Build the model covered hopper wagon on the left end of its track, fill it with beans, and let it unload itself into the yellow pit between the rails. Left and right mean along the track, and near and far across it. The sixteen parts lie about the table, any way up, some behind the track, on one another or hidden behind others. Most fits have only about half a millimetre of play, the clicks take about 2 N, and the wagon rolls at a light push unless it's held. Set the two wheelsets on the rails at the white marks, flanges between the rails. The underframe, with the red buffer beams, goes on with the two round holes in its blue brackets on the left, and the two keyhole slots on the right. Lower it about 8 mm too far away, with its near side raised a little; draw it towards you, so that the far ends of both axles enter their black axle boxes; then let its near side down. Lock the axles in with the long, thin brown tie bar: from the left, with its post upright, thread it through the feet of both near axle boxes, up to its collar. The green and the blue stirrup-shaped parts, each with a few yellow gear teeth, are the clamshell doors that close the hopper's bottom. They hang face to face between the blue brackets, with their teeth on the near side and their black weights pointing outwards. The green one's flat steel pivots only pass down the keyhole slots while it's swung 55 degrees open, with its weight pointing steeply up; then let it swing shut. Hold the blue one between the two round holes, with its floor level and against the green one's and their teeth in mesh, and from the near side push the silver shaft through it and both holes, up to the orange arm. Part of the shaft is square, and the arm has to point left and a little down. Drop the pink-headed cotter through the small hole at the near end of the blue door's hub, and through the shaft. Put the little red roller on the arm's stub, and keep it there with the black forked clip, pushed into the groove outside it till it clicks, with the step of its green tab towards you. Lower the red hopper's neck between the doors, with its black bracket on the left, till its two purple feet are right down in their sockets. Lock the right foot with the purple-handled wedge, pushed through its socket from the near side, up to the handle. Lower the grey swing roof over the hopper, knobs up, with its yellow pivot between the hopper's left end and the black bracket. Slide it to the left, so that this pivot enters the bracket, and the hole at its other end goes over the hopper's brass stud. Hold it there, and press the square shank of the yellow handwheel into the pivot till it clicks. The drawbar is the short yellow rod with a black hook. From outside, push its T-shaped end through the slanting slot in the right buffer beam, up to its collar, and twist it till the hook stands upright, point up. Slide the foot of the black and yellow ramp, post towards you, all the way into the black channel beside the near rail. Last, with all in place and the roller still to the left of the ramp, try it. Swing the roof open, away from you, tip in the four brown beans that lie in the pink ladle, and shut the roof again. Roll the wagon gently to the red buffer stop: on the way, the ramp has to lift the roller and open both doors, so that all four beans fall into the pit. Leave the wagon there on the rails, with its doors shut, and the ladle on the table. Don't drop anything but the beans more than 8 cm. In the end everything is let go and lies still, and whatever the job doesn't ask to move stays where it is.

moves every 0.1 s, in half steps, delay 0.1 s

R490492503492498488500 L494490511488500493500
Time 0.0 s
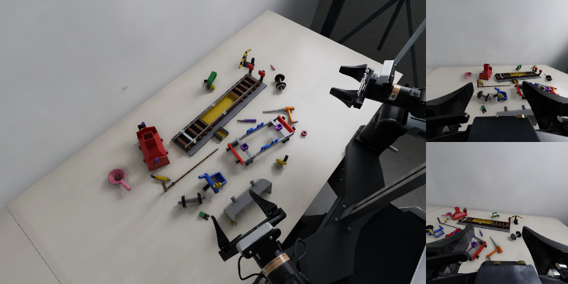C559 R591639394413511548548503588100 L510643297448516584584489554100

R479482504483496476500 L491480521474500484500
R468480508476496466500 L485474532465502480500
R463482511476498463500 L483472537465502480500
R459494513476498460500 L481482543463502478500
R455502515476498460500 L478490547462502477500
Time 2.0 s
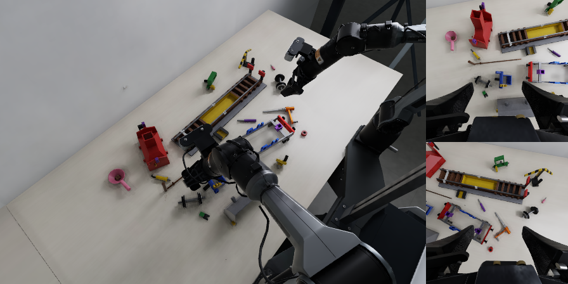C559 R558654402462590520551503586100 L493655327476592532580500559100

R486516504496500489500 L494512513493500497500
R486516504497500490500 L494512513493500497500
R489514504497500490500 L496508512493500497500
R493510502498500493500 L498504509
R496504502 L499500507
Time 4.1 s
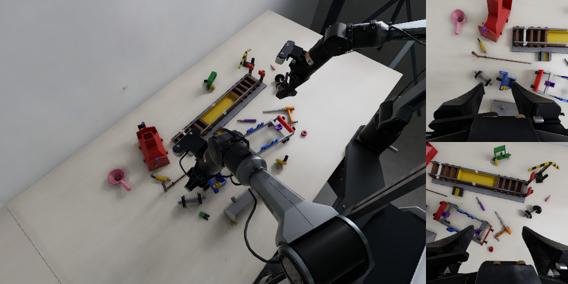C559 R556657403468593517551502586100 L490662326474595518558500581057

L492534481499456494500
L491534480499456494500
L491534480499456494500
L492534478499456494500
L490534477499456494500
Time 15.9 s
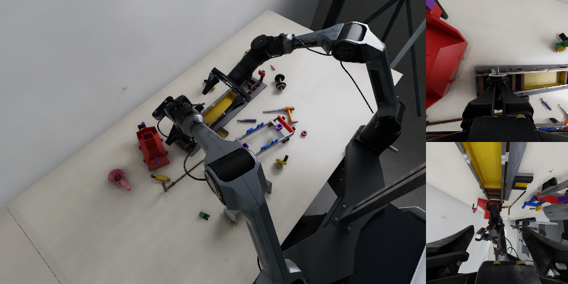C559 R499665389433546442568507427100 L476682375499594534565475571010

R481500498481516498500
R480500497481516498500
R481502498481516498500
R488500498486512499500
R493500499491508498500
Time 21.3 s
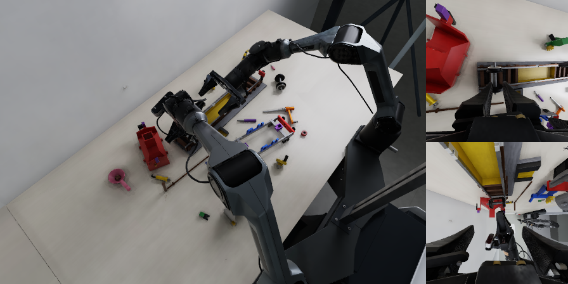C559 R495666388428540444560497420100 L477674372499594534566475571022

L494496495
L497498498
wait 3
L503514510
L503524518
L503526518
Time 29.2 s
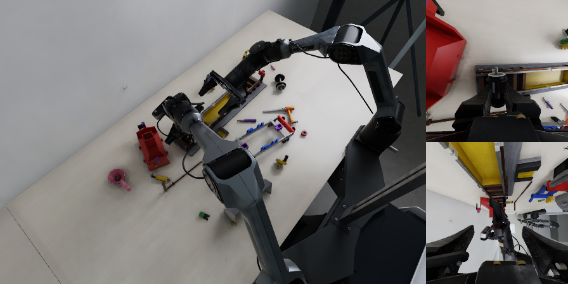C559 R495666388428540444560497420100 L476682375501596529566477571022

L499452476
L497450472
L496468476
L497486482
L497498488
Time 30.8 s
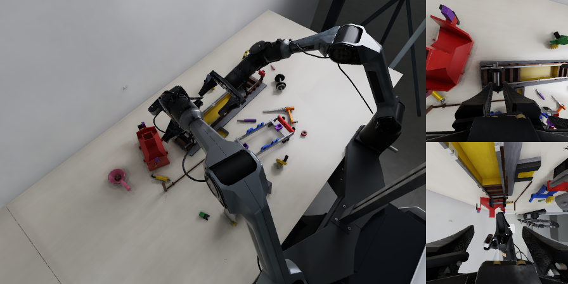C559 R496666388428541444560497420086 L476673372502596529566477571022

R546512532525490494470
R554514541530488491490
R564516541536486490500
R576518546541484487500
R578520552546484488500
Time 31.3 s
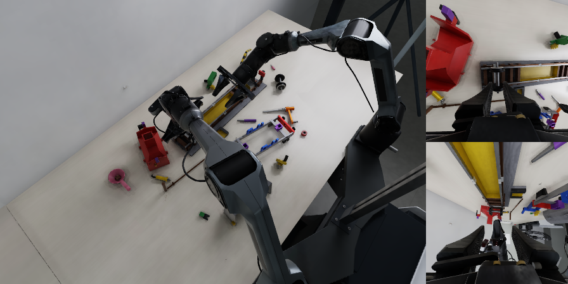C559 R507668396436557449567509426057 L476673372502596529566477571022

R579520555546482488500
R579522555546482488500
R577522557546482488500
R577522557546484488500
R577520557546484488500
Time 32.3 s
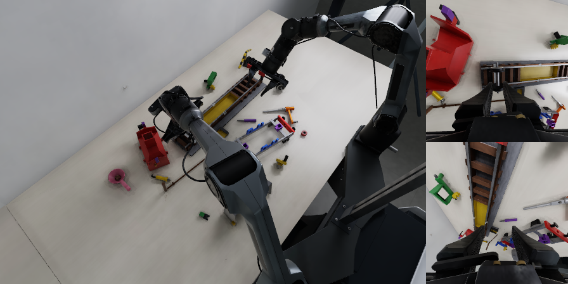C559 R539675415458588478585529457057 L476673372502596529566477571022

R577516561548482487500
R578516562546482488500
R577514564546480488500
R578514562546480488500
R551508546535486492500
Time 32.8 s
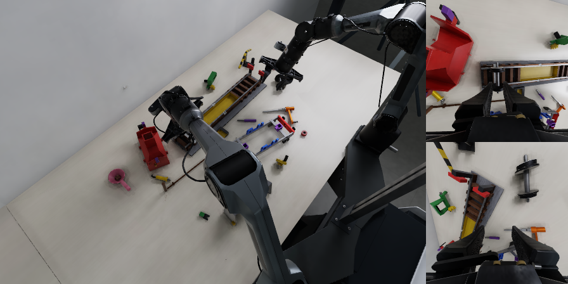C559 R553677424466594497591532474057 L476673372502596529566477571022

R546508542532486492500
R543506539529488492500
R546506542529488492500
R532502533522490495500
R526500528521490496500
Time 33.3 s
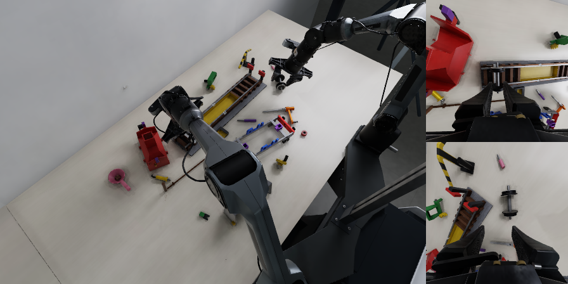C559 R563679431472595513595530487057 L476673372502596529566477571022

R523500526518490497500
R524502527518492497500
R521502525517492495500
R520500523515494497500
R518498522515494497500
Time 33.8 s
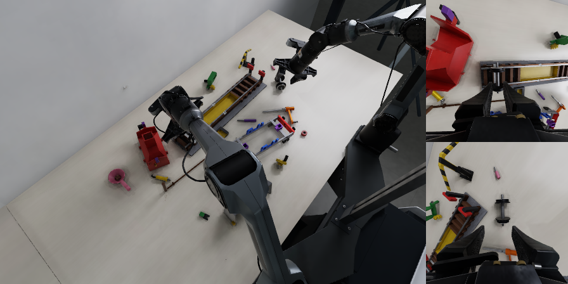C559 R566680433473594520596529493057 L476673372502596529566477571022

R517498521514496498500
R517498521514496498500
R512498517510496500500
R507498513507498501500
R503496512
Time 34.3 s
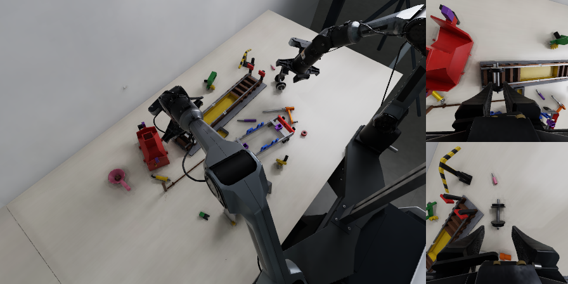C559 R569680435474593525596528497057 L476673372502596529566477571022

R500496510
R500496510
R500496510
R501496508
R501498506
hold
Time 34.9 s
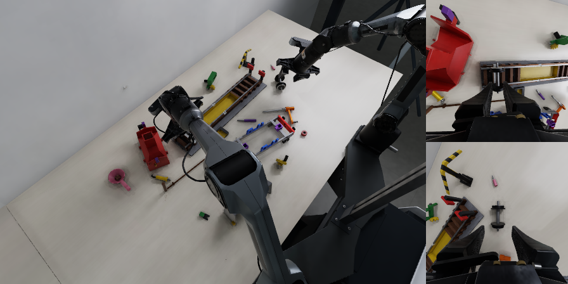C559 R569680436474593526596528497057 L476673372502596529566477571022

hold
hold
hold
R497514507498498499471
R493526515498498499471
R489538520498498499484
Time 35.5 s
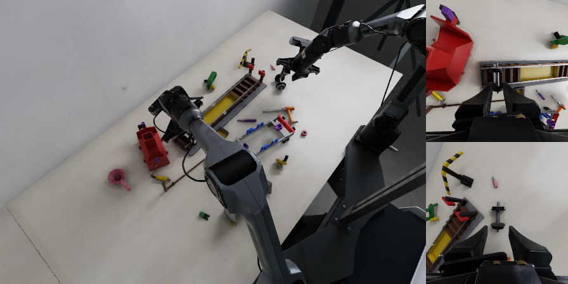C559 R570681437474593526596527499030 L476673372502596529566477571022

R485540522
R486528517
R487524513
R488522511
R487524510
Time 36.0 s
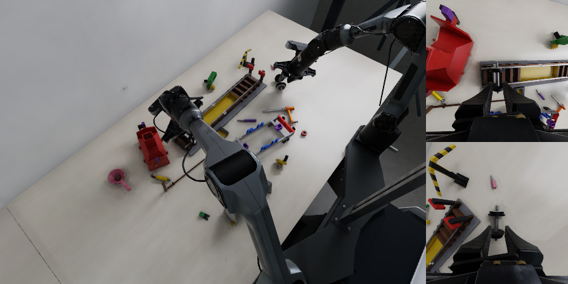C559 R568687440474593526596527499028 L476673372502596529566477571022

R489516507
R489516507
R489516507
R488518508
R488520508
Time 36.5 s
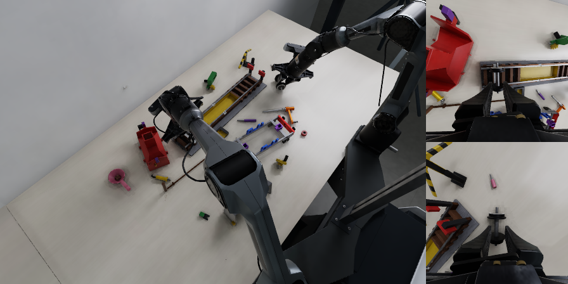C559 R568690441474593526596527500028 L476673372502596529566477571022

R491514508
R493508505
R493504505
R495504503
R495504503
R495504503
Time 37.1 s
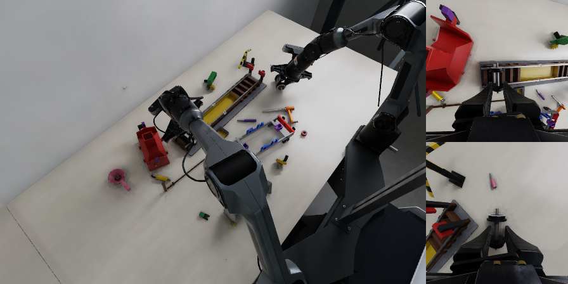C559 R567691441474593526596527500028 L476673372502596529566477571022

R496504502
R496502502
hold
hold
hold
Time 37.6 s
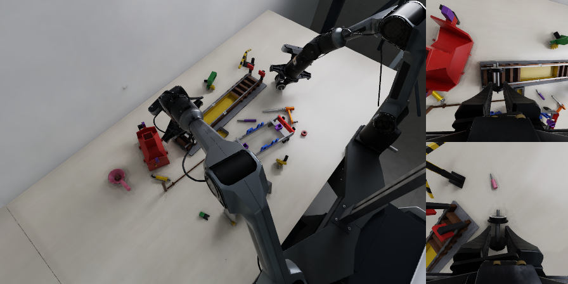C559 R566692442474593526596527499028 L476673372502596529566477571022

hold
R501500498500500500472
R500500500500500500472
R500500500500500500486
R501500498500500500491
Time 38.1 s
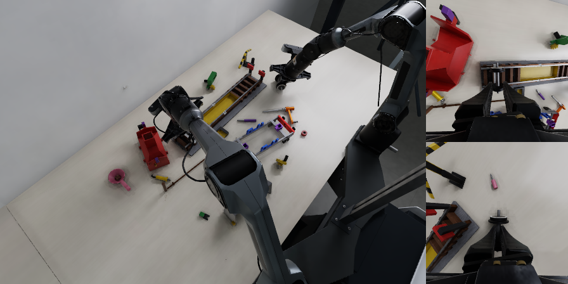C559 R566692442474593526596527499010 L476673372502596529566477571022

R501500498500500500491
R501500498500500500491
R501492498
R501482496
R501462496
R501442496
R497424498
R493412502
R494434501
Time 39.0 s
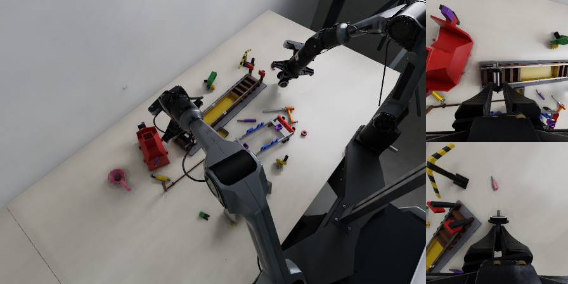C559 R567684441475594525596526499010 L476673372502596529566477571022

R494460501
R496478499
R496484499
R494484501
R494482501
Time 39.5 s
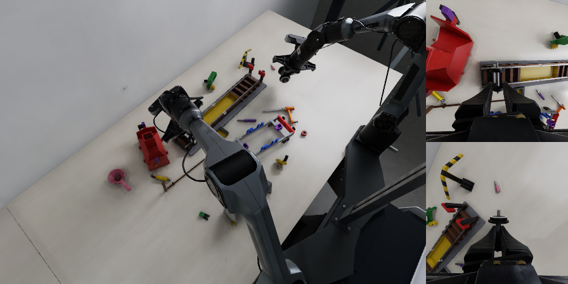C559 R567681441475594525597526498010 L476673372502596529566477571022

R494484501
R494488501
R497494500
hold
hold
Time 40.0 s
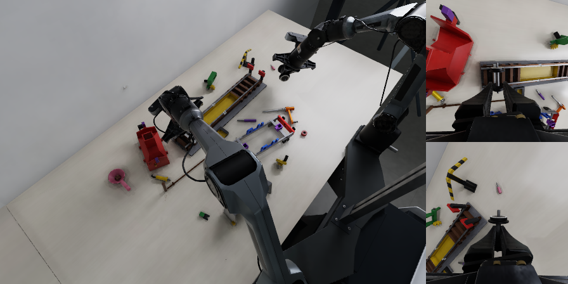C559 R567679441474593525596527499010 L476673372502596529566477571022

hold
R480480489499492502491 L520486503506500492500
R462460477498484503491 L539470508511502486500
R447444468496478505491 L555458511516506480500
R459458475496482505491 L544464509514506483500
R456466472496480505491 L550470512514506483500
R449470467496478505491 L555478511515506481500
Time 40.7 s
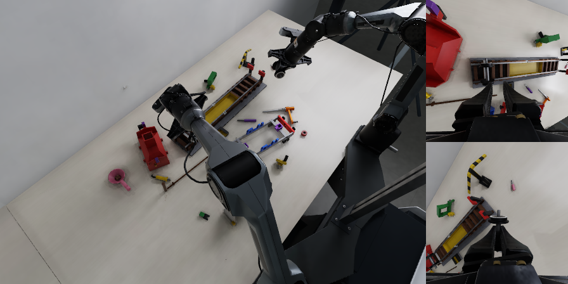C559 R559671437469593521595530507010 L482668373510593536565467569022

R439466461498472506491 L565478511517508478500
R453476470499478504491 L548482513515506484500
R451482468498478503491 L547484515515506484500
R443486465496476505491 L552488516517506483500
R432486461495472506491 L562490516520506478500
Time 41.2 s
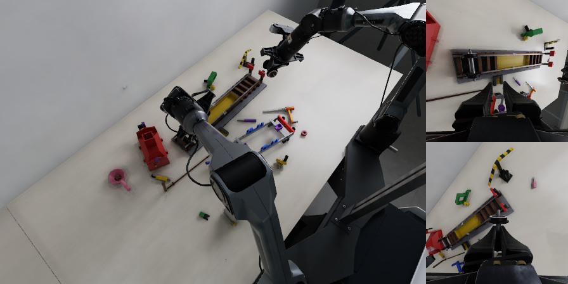C559 R547663431462591515591535521010 L491665375524587543561452563022

R424492454495468506491 L566494520522508476500
R422498453495466506491 L566500520523508478500
R424502454495468506491 L566502520523508478500
R424508454495468506491 L565512518522506479500
R424514454495468506491 L563518520522506479500
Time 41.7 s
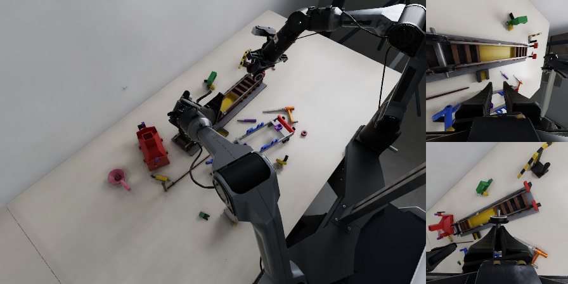C559 R530661422454589503582541539010 L504667377539575553554435553022

R424518454495468506491 L562524519522506479500
R425528456497468507491 L543516514515504484500
R425534456497470507491 L524512509507502491500
R425538456497470507491 L510508503
R448528472496480505491 L507506501
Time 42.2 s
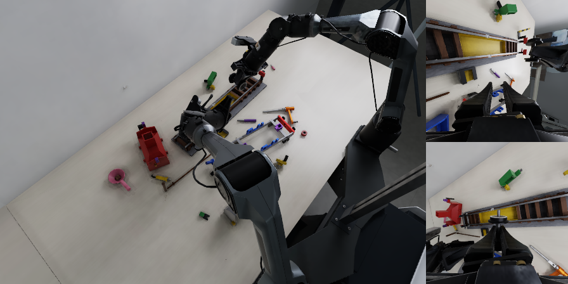C559 R515665413450586490570546554010 L510669380546567559550426545022

R453536475498480506491 L506506499
R455542477498482506491 L506506499
R452548477498482506491 L506506499
R458542482499486504491 L503506500
R466536485501488506491 L503504500
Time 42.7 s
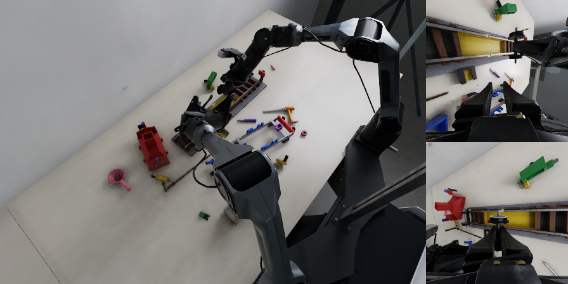C559 R506673407450585482562549561010 L511670380546566559549425545022

R472532493501492506491
R477528497501494506491
R483522499
R487520500
R490518503
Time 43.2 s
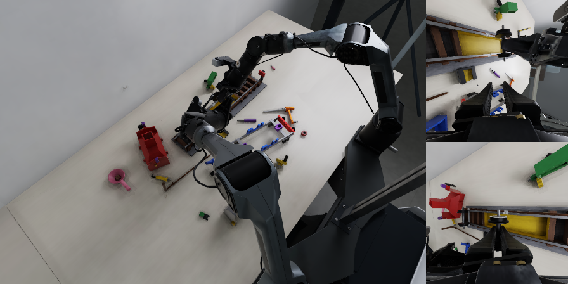C559 R503678405450584479559550563010 L511670380547566559549425545022

R490520503
R492524504
R493526502
R494526501
R497522500
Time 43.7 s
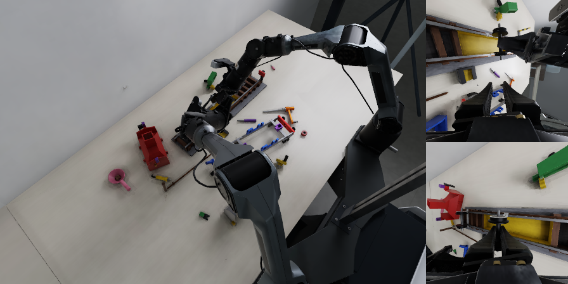C559 R502680405449584480558551564010 L511670380547566559549425545022

R498516499
R500514500
R500514500
R502514501
R502514501
R502512501
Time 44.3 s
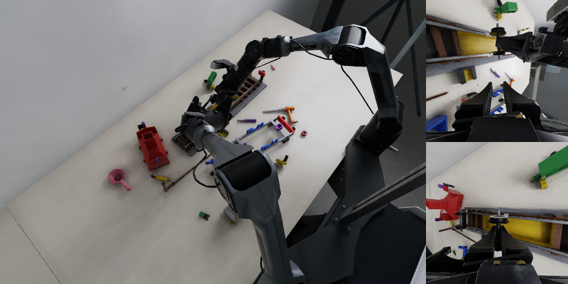C559 R501681405449583480558551564010 L511670380547566559549425545022

R502508501
R500504500
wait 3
R500504500
R500506500
R500508500
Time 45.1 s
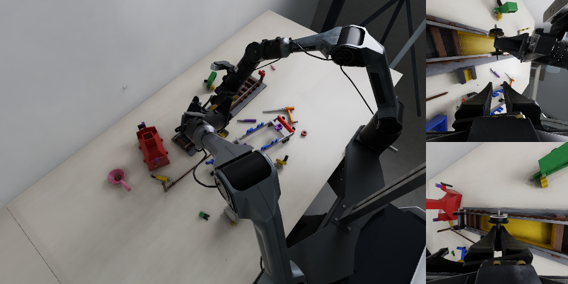C559 R502683405449583480558551564010 L511670380547566559549425545022

R501510498
R501510498502498501491
R500510500
R500510500
R500510500
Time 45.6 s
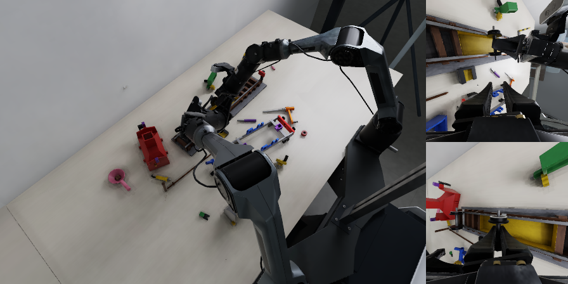C559 R502685405448583480557551564010 L511670380547566559549425545022

R500506500
hold
hold
hold
R500502500501502498514
R500502500501502498514
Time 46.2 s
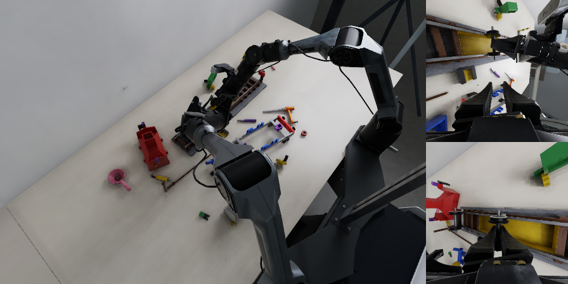C559 R502685405448583480557551564011 L511670380547566559549425545022

R500502500501502498511
hold
R503502500
R503502500
hold
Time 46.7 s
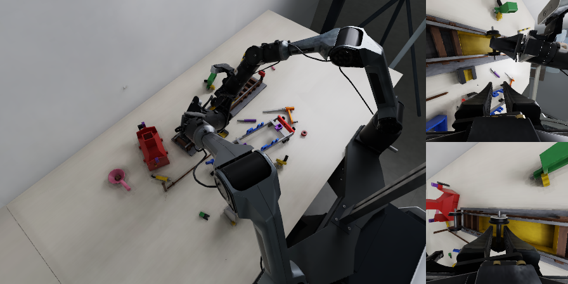C559 R501685405448583481558551564023 L511670380547566559549425545022

R509494502
R515488507
R522476510498500499500
R528466510
R536458513
